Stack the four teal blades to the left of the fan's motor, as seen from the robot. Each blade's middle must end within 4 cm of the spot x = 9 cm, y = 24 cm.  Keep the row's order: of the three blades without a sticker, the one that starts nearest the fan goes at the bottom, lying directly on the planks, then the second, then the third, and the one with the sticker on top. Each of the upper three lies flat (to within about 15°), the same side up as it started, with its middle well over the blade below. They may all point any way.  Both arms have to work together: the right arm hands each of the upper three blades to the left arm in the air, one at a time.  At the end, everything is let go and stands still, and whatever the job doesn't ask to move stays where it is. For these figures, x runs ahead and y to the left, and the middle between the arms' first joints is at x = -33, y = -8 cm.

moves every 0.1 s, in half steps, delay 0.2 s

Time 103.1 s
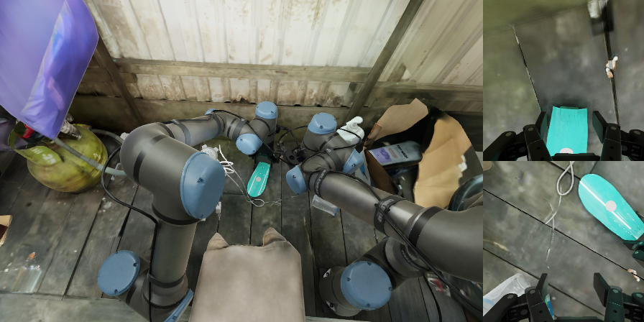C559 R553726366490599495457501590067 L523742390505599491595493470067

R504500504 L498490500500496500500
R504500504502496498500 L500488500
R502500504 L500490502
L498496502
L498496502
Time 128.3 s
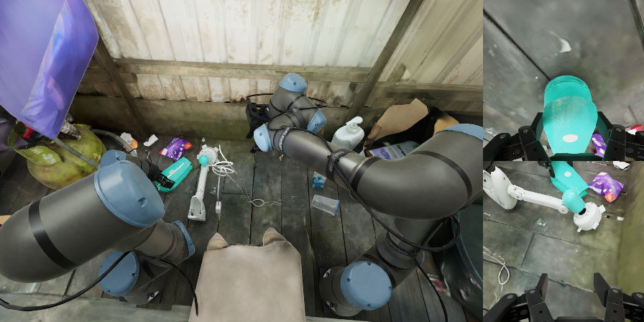C559 R506707393456589489481502598067 L420738372524593527424500565075

L500508498
R502500500 L500506500
L500504500
hold
hold
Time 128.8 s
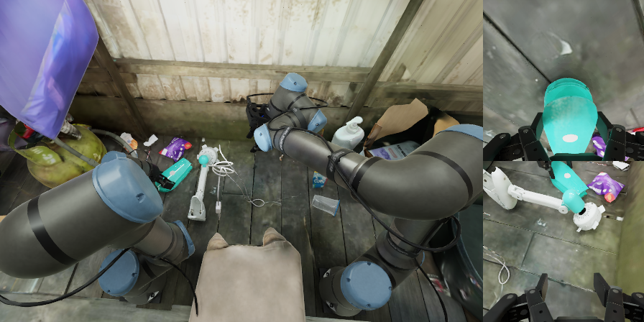C559 R506707393456589490481502598067 L420739372524593527424500565075

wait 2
L502506500
L500508500
L500512500
L500510500
L500508500500500500514
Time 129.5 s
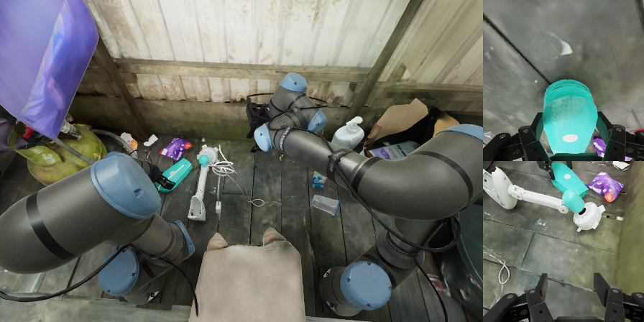C559 R506707393456589490481502598067 L420740372524593527424500565075

L500504500500500500513
L500500500500500500513
L502500500500500500507
L500494500
L500488500
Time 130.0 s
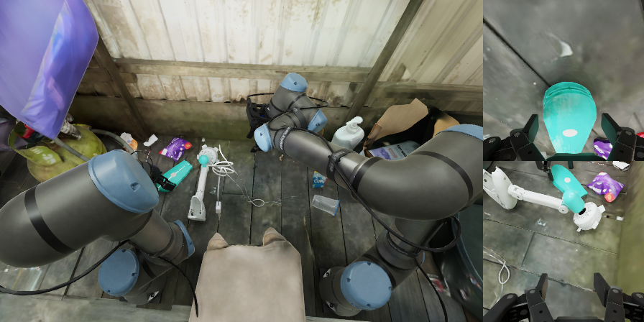C559 R506707393456589490481502598067 L420741372524593527424500565088

L500478498
L498470500
L498466500
L496466500
L496466498500498500500
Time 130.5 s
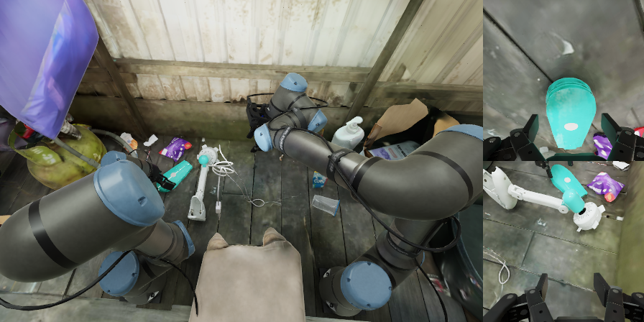C559 R506707393456589490481502598067 L420737371524593527424500565088

L496466496
L496466496
L496468498
L494466500
L496466500
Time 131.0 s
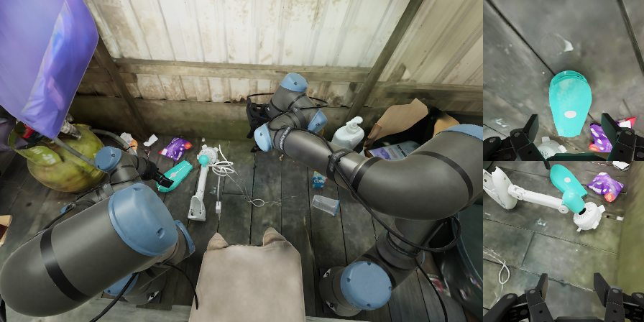C559 R506707393456589490481502598067 L420730370524593527424501565088

L494466498
L496468498
L494466498
L494466498
L496478500
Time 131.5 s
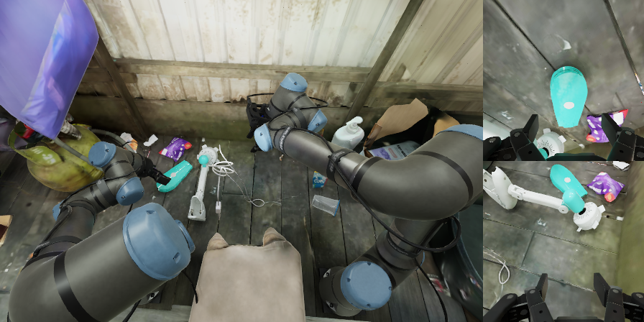C559 R506707393456589490481502598067 L419724370524593527424501565088

L498490500
hold
hold
hold
hold
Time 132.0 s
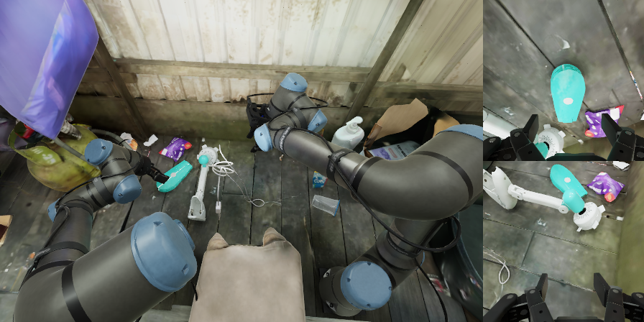C559 R506707393456589490481502598067 L418720369524593527424501565088

hold
hold
hold
hold
hold
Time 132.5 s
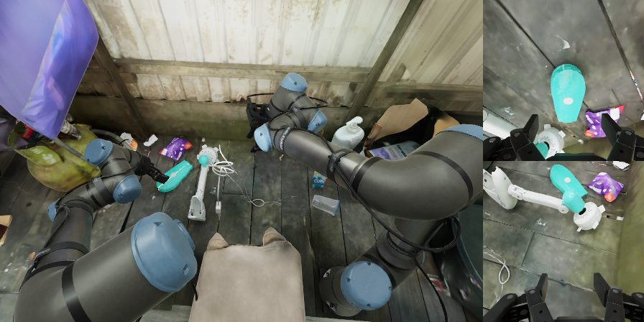C559 R506707393456589490481502598067 L418720369524593527424501565088

hold
hold
hold
hold
hold
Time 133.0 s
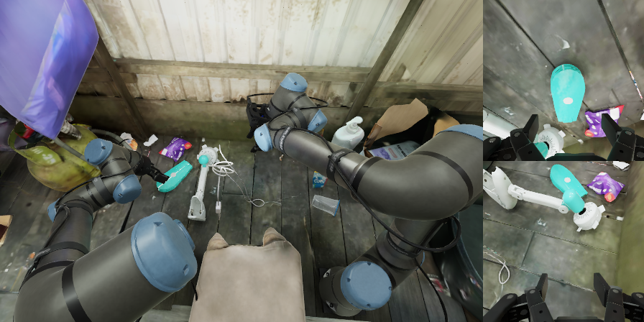C559 R506707393456589490481502598067 L418720369524593527424500565088

done
